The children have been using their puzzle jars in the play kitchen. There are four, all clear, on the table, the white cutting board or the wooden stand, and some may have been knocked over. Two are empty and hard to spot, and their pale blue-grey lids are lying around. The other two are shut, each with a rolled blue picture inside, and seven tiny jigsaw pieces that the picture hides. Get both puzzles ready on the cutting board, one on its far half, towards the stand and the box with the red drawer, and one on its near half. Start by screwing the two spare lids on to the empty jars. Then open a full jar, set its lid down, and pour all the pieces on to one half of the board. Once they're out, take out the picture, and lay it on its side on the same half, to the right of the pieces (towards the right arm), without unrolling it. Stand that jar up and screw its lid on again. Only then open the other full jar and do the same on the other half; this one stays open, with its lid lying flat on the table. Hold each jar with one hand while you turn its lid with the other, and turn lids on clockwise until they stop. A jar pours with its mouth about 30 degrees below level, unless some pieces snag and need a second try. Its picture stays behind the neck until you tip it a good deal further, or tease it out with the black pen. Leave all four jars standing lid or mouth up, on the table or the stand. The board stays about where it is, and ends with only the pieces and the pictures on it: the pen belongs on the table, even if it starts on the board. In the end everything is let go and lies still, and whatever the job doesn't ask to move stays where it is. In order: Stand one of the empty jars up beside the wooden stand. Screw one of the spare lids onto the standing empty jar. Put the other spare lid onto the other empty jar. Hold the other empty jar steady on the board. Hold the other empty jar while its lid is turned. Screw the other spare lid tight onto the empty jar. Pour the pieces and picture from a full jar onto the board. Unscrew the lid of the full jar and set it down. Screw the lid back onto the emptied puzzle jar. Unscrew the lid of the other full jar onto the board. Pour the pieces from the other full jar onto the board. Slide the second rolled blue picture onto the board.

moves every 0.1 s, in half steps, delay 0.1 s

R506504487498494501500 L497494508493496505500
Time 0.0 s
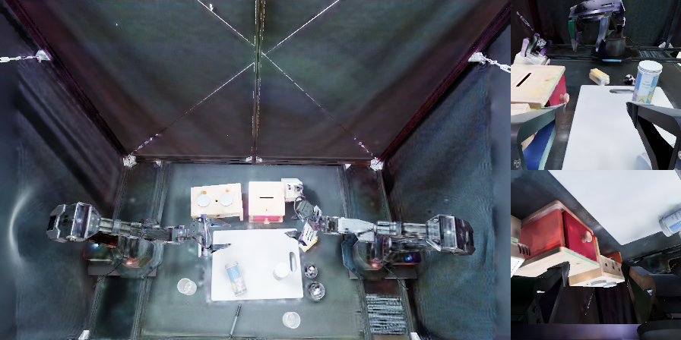C563 R539770327432570521456483412063 L485765317597523507493501600063

R511506474497488503500 L493488516489492509500
R523516435499474507500 L480482536474478526500
R529524400500462511500 L470478560460464540500
R533536364503448512500 L456480574453454554500
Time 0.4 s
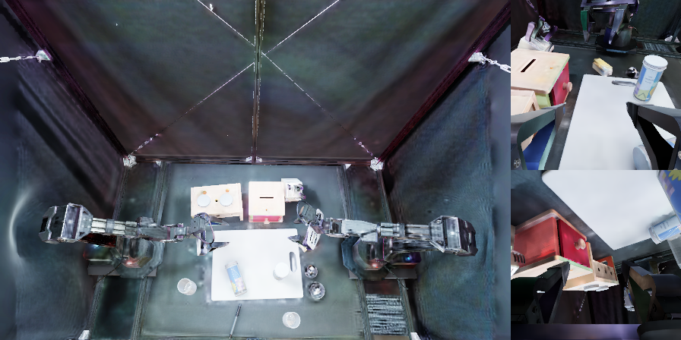C563 R542772321429569514464482408063 L482765320593536510485509598063

R536540345503442514500 L448480579449448560500
R531546341502440514500 L444484585455446566500
R525552339499438513500 L442490586457448569500
R517548344500442515500 L439492585458448571500
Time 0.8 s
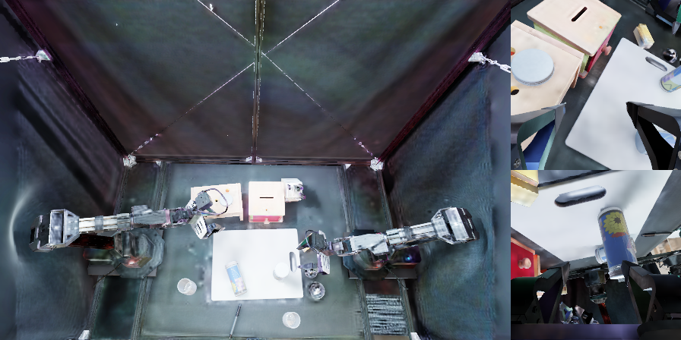C563 R547779295423563489498481402063 L473765332566573518450525583063

R512540348500442517500 L437490584458448571500
R508528376503458523500 L437492579462454567500
R509522399505472524500 L441494578467458563500
R513516415507492534500 L455496564475466549500
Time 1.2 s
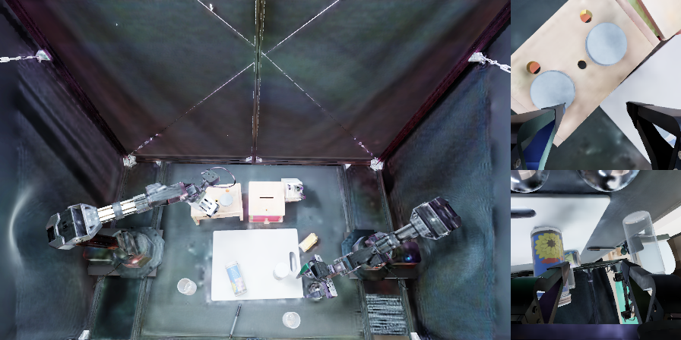C563 R549786271423555466530484406063 L462766345523597509420514559063

R520514423508506542500 L464498549483474537500
R523508430504514552500 L480494532491484521500
R525504440499516561500 L489492522497490510500
R521496455494514561500 L495488515
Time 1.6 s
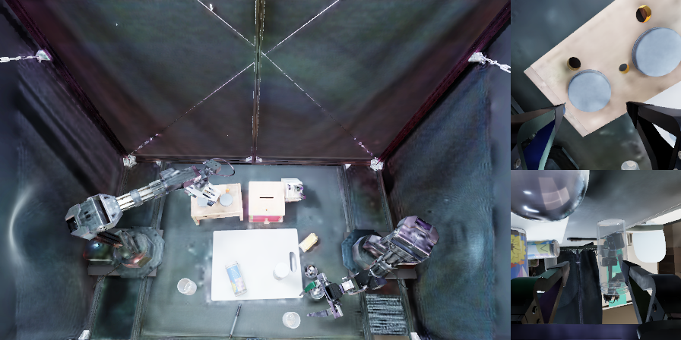C563 R552790257412535470531495405063 L456768352501600499412501547063

R524490464492508555500 L496486510
R518488480493504537500 L498484512
R513488488495502524500 L498486512
R506490493496500510500 L498486512
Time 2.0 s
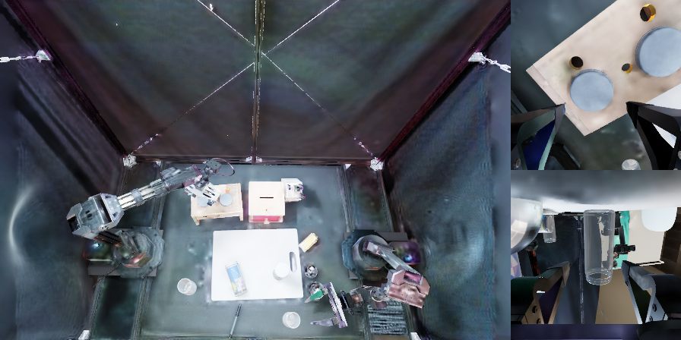C563 R555789252404509474526500404063 L456768352499600499412500547063

R504492494 L498486512
R502492495 L500486511
R504494494 L499488509
R502494495 L498490505
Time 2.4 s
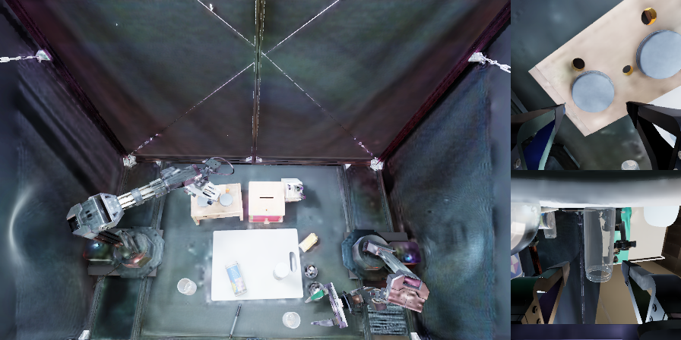C563 R555789252404506474526500403063 L456767353500600499411500546063

R504494494 L499492503
R503496497 L501496502
R501496497
hold
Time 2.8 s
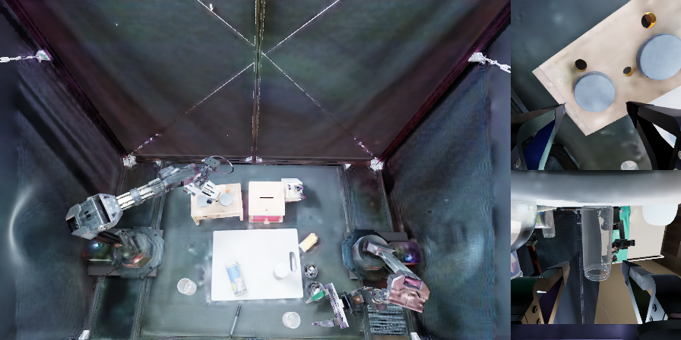C563 R556789251404505473527500404063 L456766353500600500411500546063

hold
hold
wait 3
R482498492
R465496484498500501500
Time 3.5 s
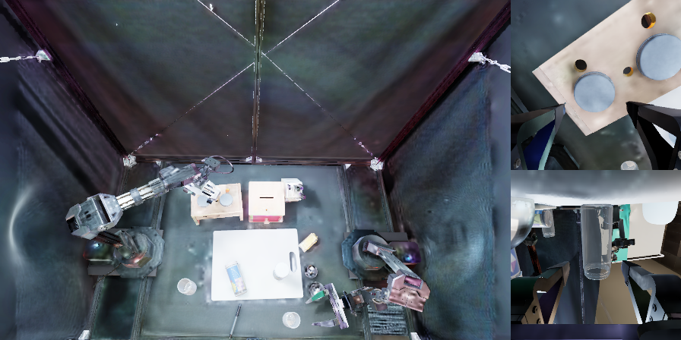C563 R555788251404505473527499404063 L456766353500600500411500546063

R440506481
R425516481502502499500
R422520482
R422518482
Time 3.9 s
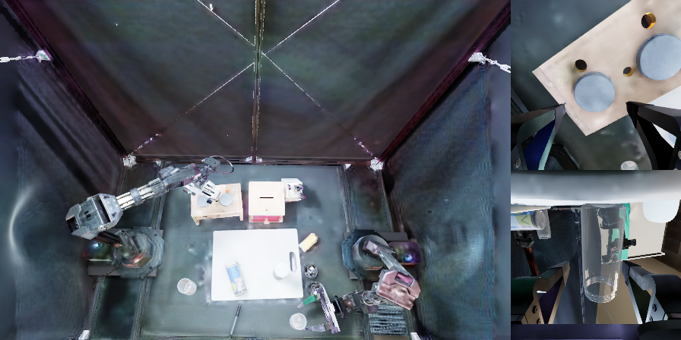C563 R546788247404504473527498404063 L456766353500600500411500546063

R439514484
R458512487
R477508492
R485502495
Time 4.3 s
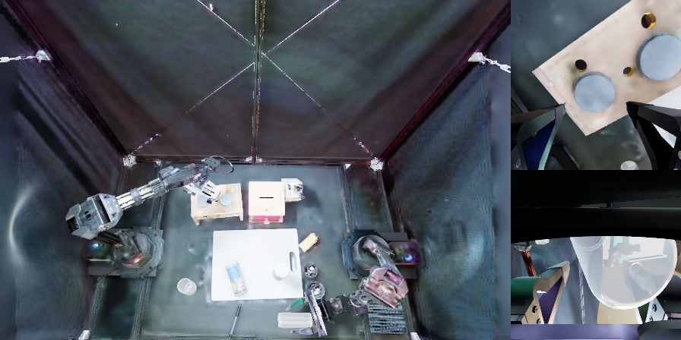C563 R536790245404505473526498404063 L456766353500600500411500546063

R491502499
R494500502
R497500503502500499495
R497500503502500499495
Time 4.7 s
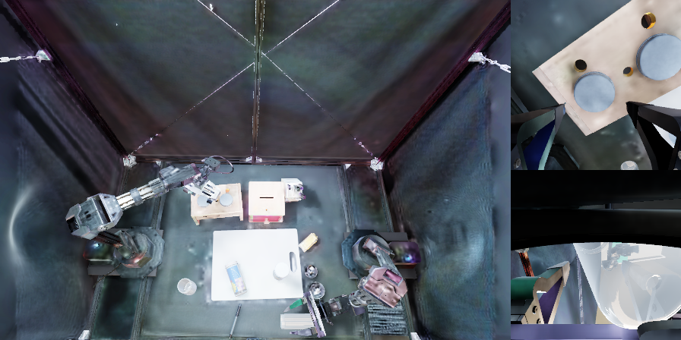C563 R536791244404505473527498404062 L456766353500600500411500546063

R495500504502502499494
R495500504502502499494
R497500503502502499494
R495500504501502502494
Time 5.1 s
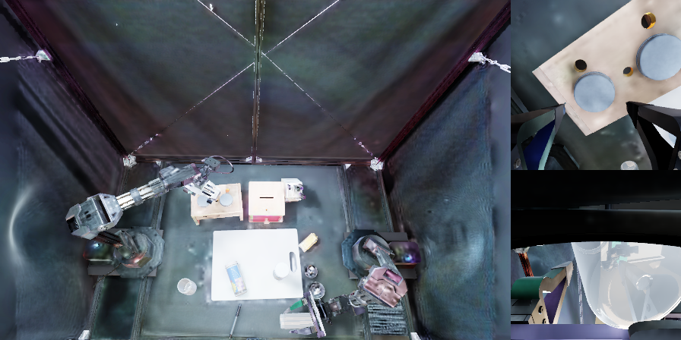C563 R535791244404506473527499404054 L456766353500600500411500546063

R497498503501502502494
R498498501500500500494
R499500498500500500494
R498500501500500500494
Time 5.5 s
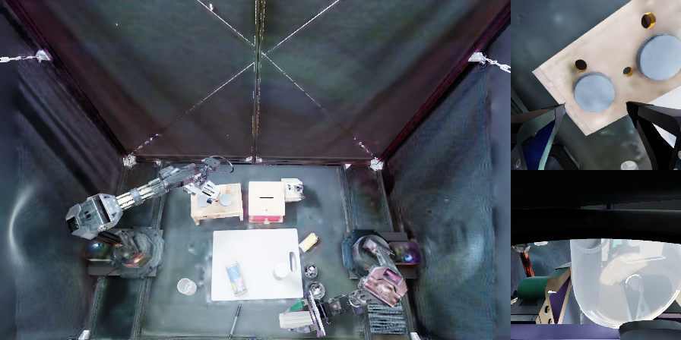C563 R535791245404506473527499404046 L456766353500600500411500546063

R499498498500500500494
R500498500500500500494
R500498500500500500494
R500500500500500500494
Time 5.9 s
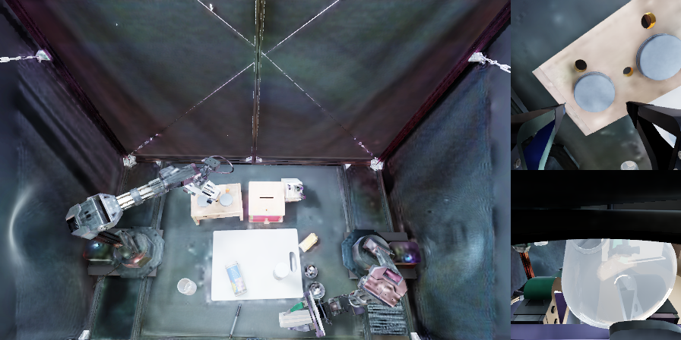C563 R535791245404506473527499404037 L456766353500600500411500546063

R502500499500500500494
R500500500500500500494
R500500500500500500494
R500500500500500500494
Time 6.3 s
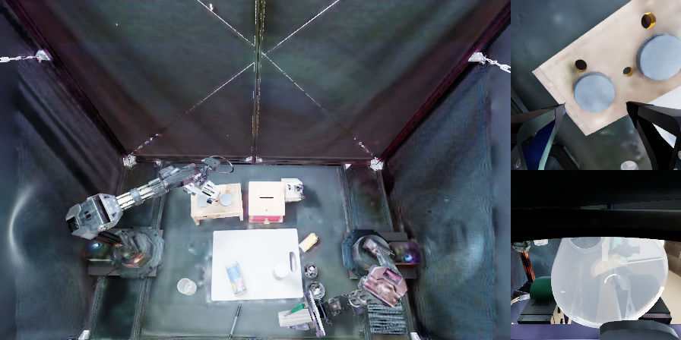C563 R535790245404506474526499404029 L456766353500600500411500546063

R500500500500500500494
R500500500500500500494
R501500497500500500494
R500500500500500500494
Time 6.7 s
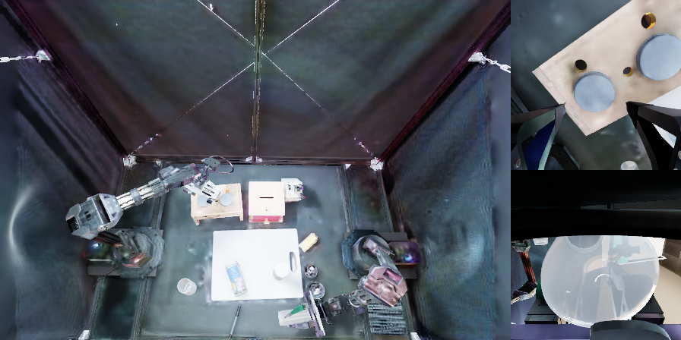C563 R535790245404506474526499404021 L456766353500600500411500546063

R502502499500500500494
R500504500500500500494
R500504500500500500494
R500504500500500500494
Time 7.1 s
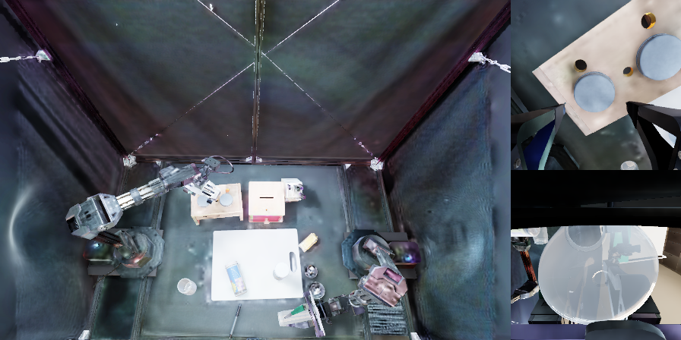C563 R535790245404505474526499404017 L456766353500600500411500546063

R501506502501500497494
R502506499501498497495
R501506502502500499495
R502506499502498499507
R503506501
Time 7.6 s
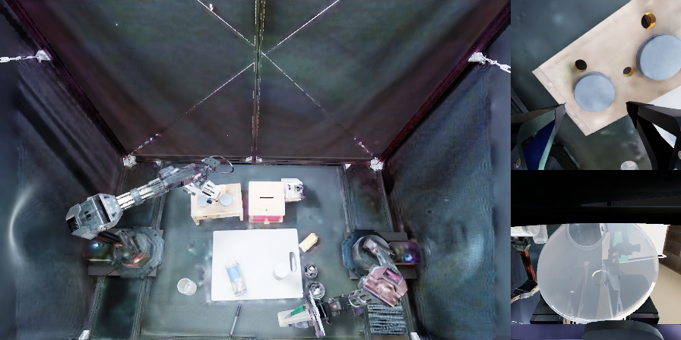C563 R535790245404504474526499404016 L456766353500600500411500545063

R503486503
R503464503
R494444511504502498500
R483428518506504500507
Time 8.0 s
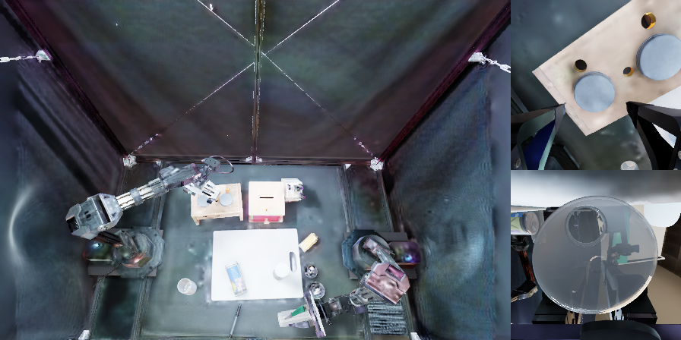C563 R535787244404506473527500404013 L456766353500600500411500545063

R445420540516508498500
R409414556524510495507
R500500500500500500500
R500500500500500500507
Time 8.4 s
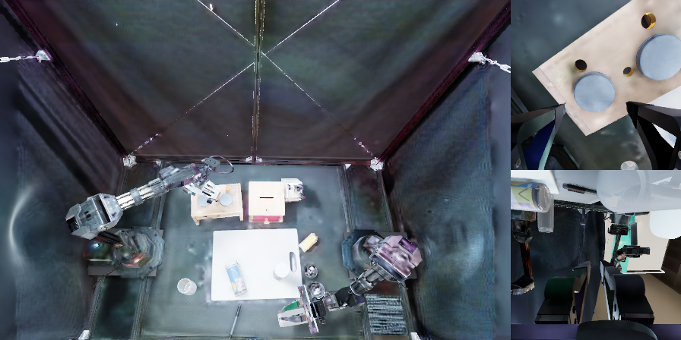C563 R526778251403512478523509403010 L456766353501600500411500545063

R512496482505494502500
R490484508504500500507
R492484507
R496484502497500503507
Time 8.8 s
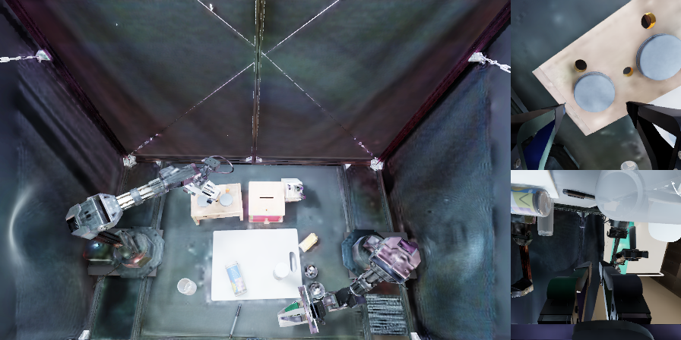C563 R528780249404514477525510404007 L456766353501600500411500545063

R496486502
R496484502497500503507
R498490501
R498492501499502503507
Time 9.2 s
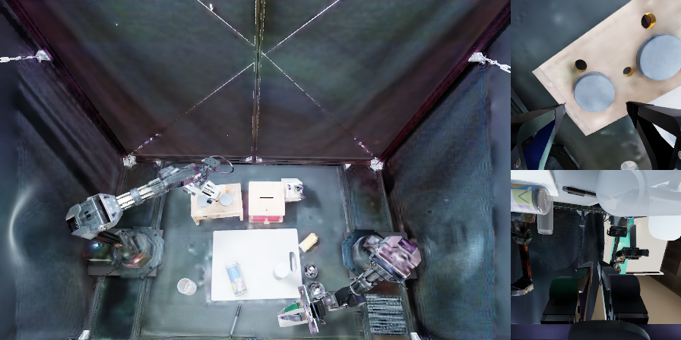C563 R527778250404513477525510404004 L456766353501600500411500545063

R500496500
R499498498499500503507
hold
R501500497500500500507
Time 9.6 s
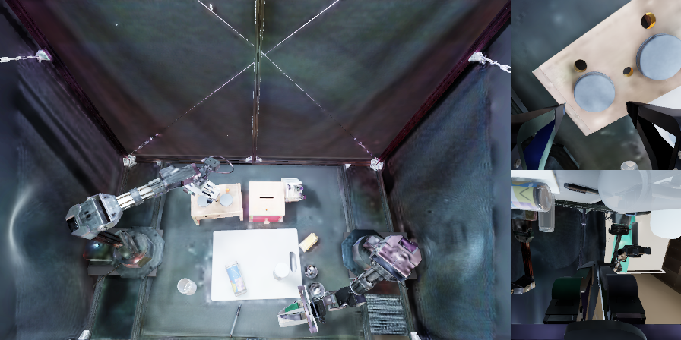C563 R527777250403512477524510403001 L456766353501600500411500545063

hold
hold
hold
R501502497
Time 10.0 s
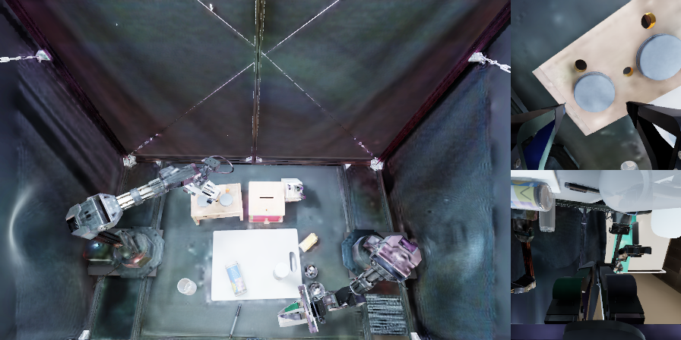C563 R527778250403512478524510403000 L456766353501600500411500545063

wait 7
R503502501501492493540
R505502502500486485540
R510508509499476466540
R517518515501466448531
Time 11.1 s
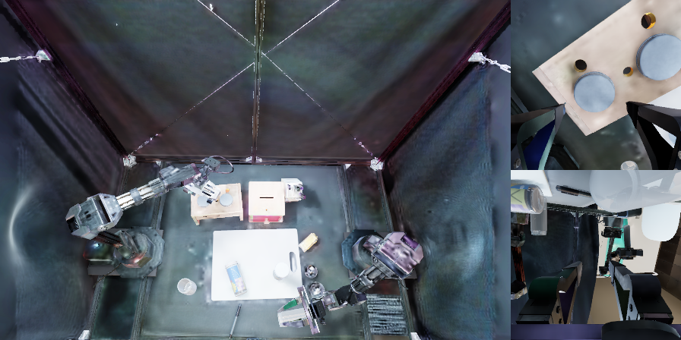C563 R528778248406518470531508405038 L456766353501600500411500545063

R522522517503470432519
R526522515508476423507
R530520510515494419500
R531520511525506417500
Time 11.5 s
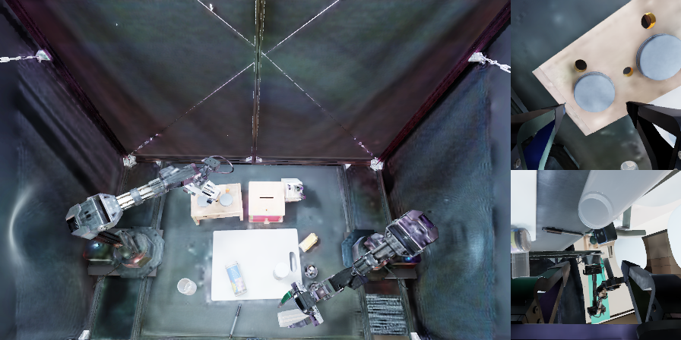C563 R533783249428554456545489412062 L456766353501600500411500545063

R537524511527512413500
R543528506526516410500
R541524505522514411500
R535514505517512415500
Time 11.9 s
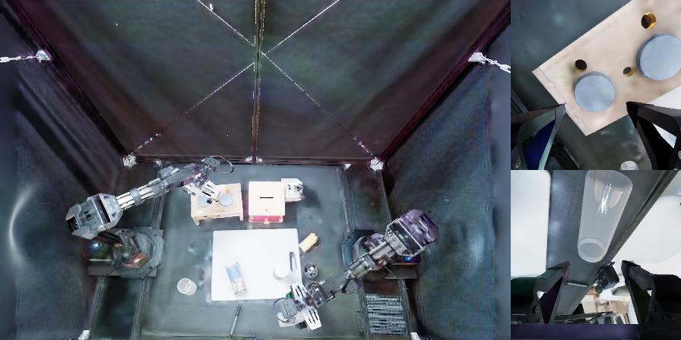C563 R540788250466590472533483407062 L456766353501600500411500545063

R525506507510512429500
R520502507507510443500
R513496506505506464500
R506492504501504480500
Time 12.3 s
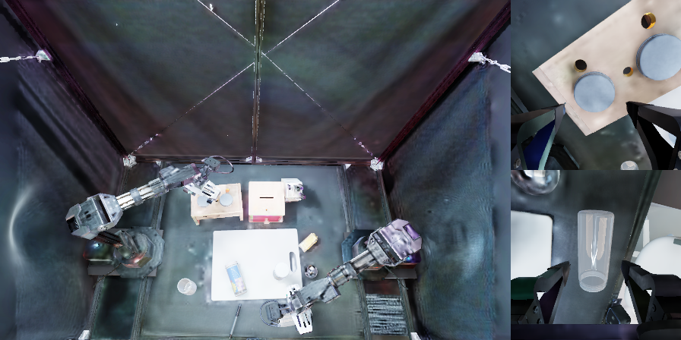C563 R546790250504598480520480404062 L456766353501600500411500545063

R499490503499504492500
R495492504
R493492503
R493492503
